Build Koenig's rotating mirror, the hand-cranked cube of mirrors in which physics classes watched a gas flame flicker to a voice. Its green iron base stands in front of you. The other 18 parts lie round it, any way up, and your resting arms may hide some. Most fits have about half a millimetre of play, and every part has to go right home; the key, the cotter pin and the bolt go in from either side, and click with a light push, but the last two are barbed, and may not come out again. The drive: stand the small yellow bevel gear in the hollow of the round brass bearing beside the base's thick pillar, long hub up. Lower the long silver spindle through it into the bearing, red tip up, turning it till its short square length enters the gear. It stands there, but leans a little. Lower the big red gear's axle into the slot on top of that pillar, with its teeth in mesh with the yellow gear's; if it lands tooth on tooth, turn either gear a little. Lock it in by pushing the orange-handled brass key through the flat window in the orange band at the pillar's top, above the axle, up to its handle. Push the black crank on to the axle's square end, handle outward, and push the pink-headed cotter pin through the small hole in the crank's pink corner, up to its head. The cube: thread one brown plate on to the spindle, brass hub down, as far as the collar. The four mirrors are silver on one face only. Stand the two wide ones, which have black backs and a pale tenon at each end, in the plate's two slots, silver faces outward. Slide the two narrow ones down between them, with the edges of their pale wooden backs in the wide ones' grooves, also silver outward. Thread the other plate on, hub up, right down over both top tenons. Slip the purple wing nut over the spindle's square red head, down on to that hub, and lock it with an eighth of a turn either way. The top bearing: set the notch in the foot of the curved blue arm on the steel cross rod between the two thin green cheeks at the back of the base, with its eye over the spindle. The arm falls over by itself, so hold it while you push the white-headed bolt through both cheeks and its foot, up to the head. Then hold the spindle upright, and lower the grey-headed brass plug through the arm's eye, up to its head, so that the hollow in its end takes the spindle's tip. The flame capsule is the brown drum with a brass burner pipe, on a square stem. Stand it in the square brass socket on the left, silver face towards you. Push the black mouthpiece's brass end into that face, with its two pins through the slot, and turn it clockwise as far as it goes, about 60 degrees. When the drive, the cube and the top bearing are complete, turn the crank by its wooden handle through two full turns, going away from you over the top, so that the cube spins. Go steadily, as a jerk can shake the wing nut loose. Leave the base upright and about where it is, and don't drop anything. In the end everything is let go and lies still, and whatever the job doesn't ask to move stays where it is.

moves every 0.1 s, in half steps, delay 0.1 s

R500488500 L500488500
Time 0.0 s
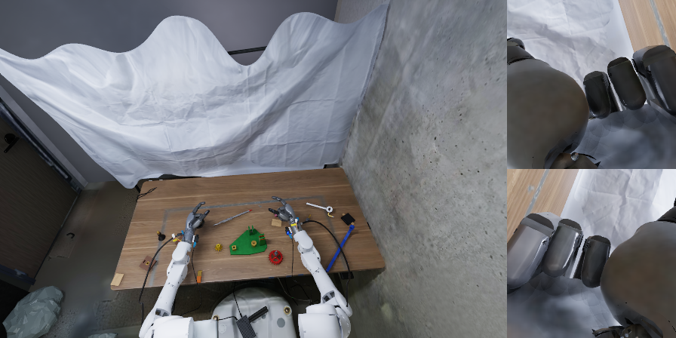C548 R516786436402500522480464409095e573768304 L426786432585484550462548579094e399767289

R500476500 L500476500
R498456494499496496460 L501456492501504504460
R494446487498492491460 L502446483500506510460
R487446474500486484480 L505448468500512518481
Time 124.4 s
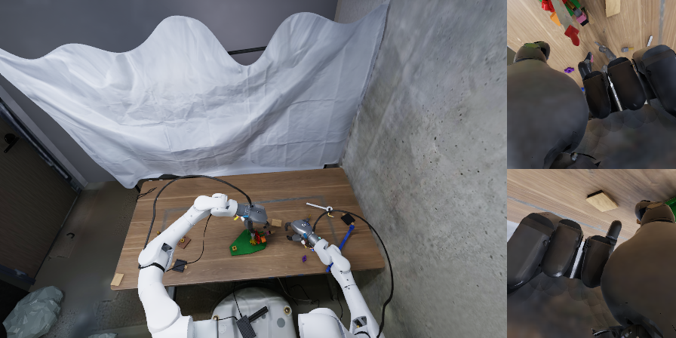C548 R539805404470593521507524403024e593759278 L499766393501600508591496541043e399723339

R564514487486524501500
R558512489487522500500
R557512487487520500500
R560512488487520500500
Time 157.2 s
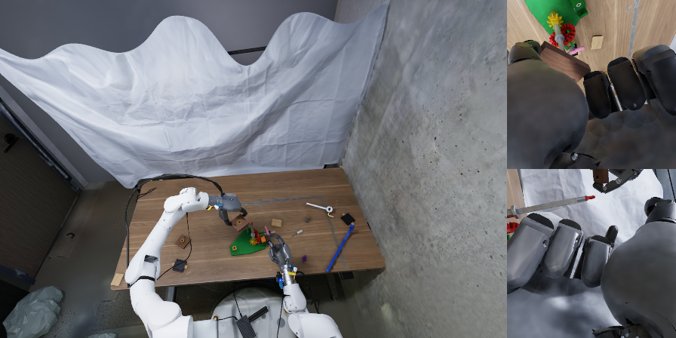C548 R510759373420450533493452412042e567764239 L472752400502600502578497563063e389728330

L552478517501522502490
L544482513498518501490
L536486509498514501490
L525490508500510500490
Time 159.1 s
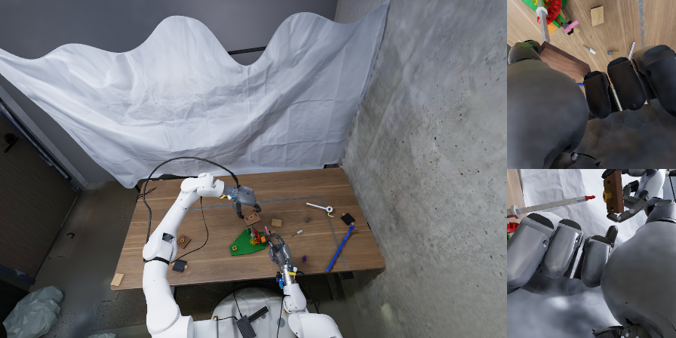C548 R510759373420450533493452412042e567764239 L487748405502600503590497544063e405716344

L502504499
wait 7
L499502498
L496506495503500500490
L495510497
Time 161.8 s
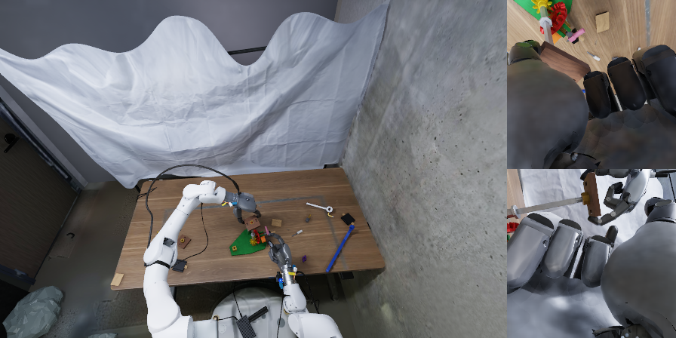C548 R510759373420450533493452412042e567764239 L487759404501600504590497543063e404722342

L498510501
L498512501e493496498
L500514500e493496498
L496516501
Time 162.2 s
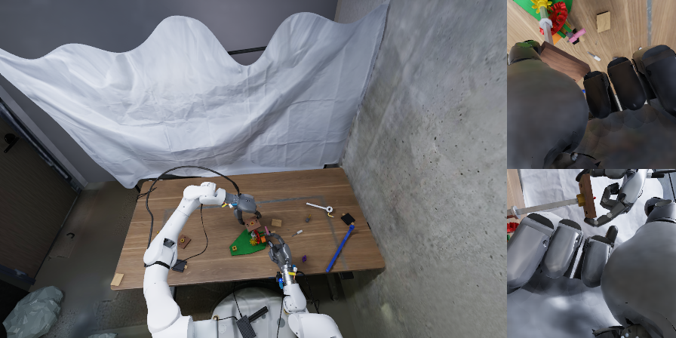C548 R510759373420450533493452412042e567764239 L487762404502600504590497543063e404723341

L498510501
L498510501
L498514501
L498516501
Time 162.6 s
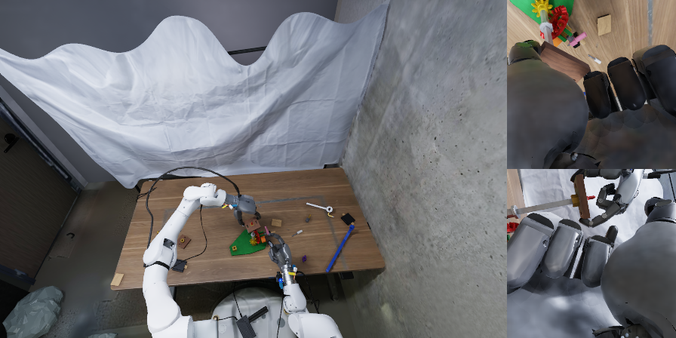C548 R510759373420450533493452412043e567764239 L487764404501600504590497543063e403723341

L500514500
L500510500
L500510500
L498512501
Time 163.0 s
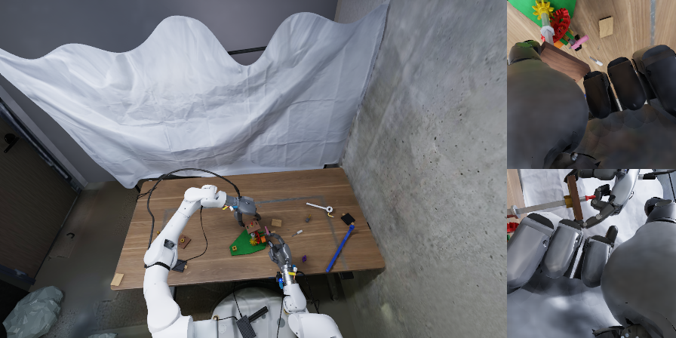C548 R510759373420450533493452412043e567764239 L487767404501600504590497543063e404724341

L498514501
L498514501
L500510500e492494499
L500510500e492492499
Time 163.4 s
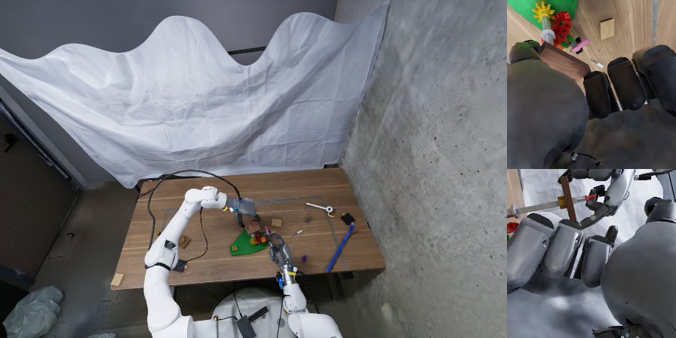C548 R510759373420450533493452412043e567764239 L487770404502600504590497543063e404725341

L496514501
L496516501
L498514501
L498512501
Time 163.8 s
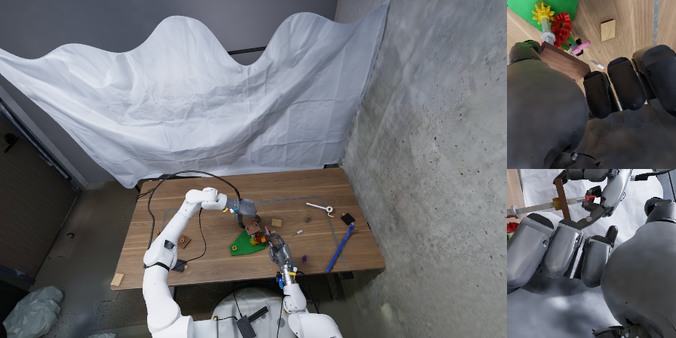C548 R510759373420450533493452412043e567764239 L487772404502600504590497543063e403725341

L500512500
L500514500
L499516498
L499516498
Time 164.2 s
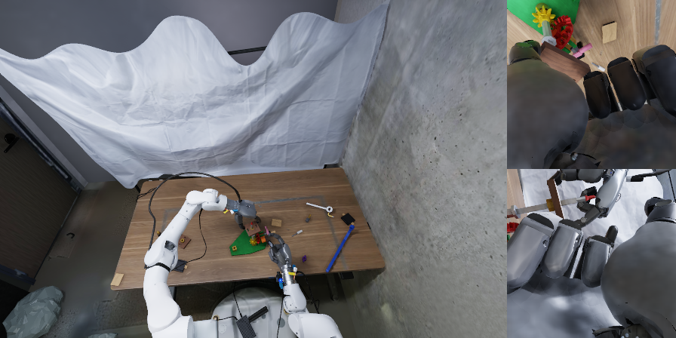C548 R510759373420450533493452412043e567764239 L487775404501600504590497543063e404726340

L500512500
L500512500e494494499
L498512501e493492501
L494516499
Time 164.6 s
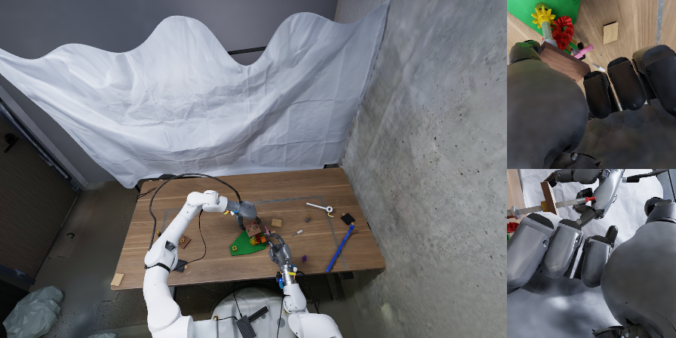C548 R510759373420450533493452412043e567764239 L487778404502600504590496543063e404726340

L496516501
L498512501
L497514500
L499514498
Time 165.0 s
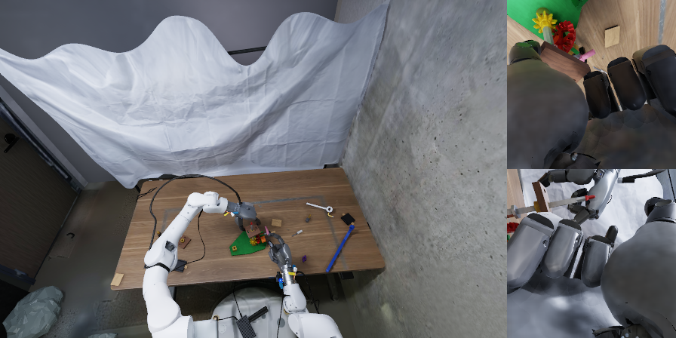C548 R510759373420450533493452412043e567764239 L487780405501600504590497543063e404726340

L499516498
L500516500
L500512500
L499512498
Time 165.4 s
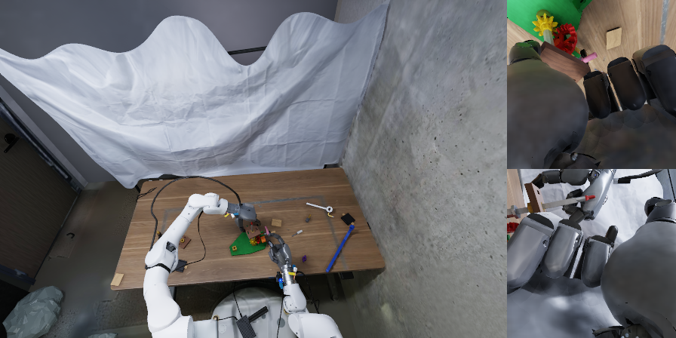C548 R510759373420450533493452412043e567764239 L487783405502600504590497543063e404727340

L499514498e494494499
L499516498e496494501
L494518499
L497510500
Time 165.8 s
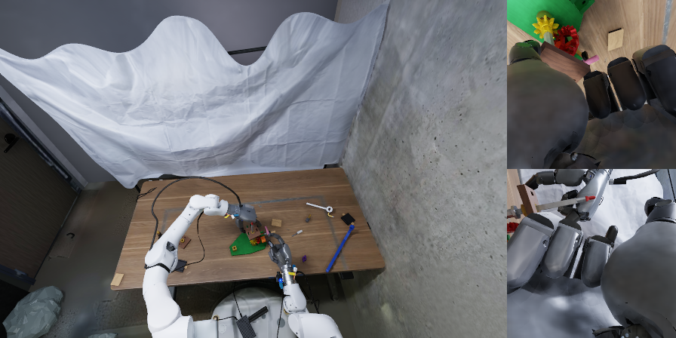C548 R510759373420450533493452412043e567764239 L487786405502600504590497543063e404727340

L498510501
L498512501
L499512498
L499508498
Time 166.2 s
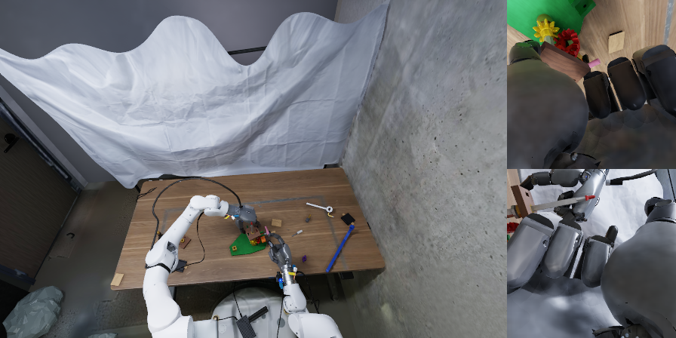C548 R510759373420450533493452412043e567764239 L487788405502600504590497543063e404727340

L499504498
L497504500
L497504500
L497504500
L497504500
L496504498
L496504498
L494504499
L496504501
L496504501
L496504498
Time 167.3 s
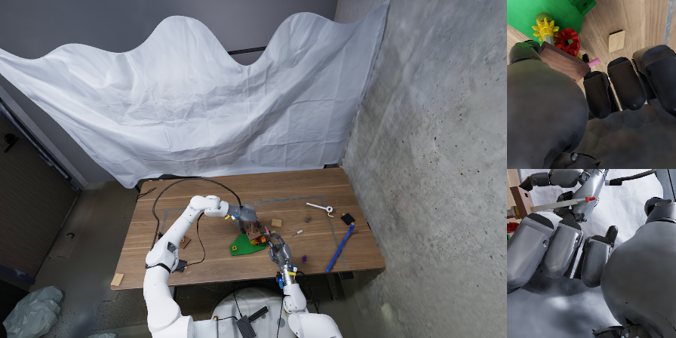C548 R510759373420450533493452412043e567764239 L487788405502600504590496543063e404728340

L500500500
hold
hold
hold
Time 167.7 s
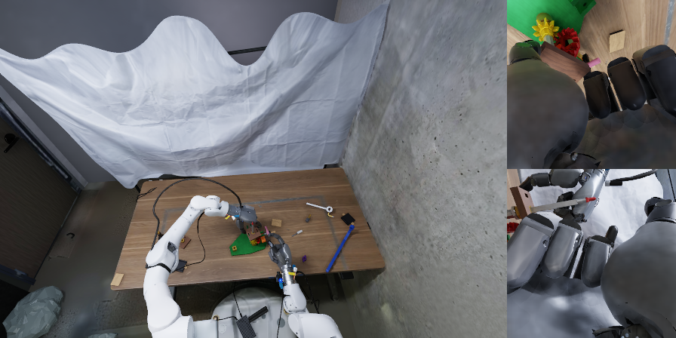C548 R510759373420450533493452412043e567764239 L487788405502600504590497543063e405728340

L500500500500500500516
L500500500500500500516
L500500500500500500515
hold
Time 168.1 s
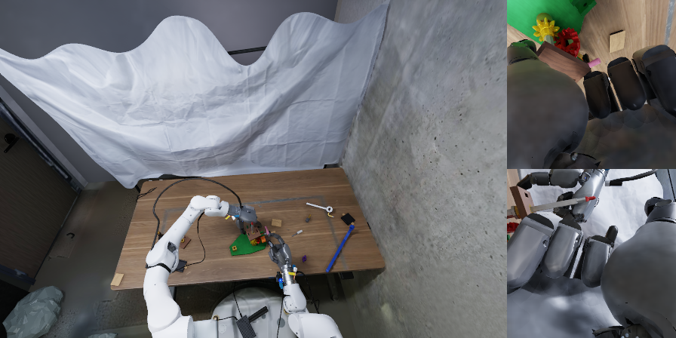C548 R510759373420450533493452412043e567764239 L487788405502600504590497543073e405728340

hold
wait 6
L500494500
L500490500
L498468501
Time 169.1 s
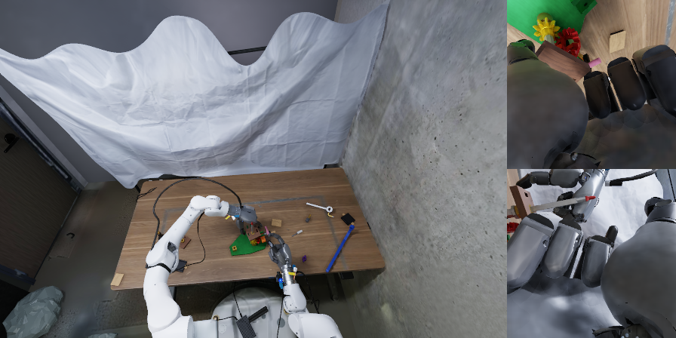C548 R510759373420450533493452412043e567764239 L487788404502600504590497543074e404727340

L497450503
L482438512504496502500
L465438521507492505500
L443458525510486510500
